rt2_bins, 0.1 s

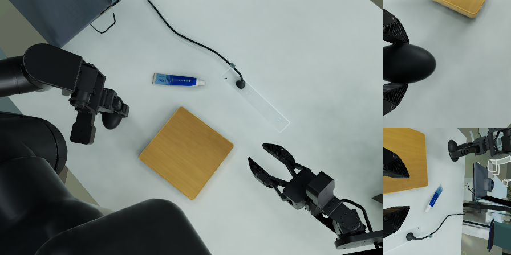R 354 27 214, -3 90 -43, 100 6 5, 45. L 136 414 95, 5 5 -100, -65 76 0, 60. Camera 142 43 957, 16 20 -97, 77 -64 0

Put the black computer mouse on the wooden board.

0 128 128 128 128 128 128 148 131 116 128 129 127 121 157
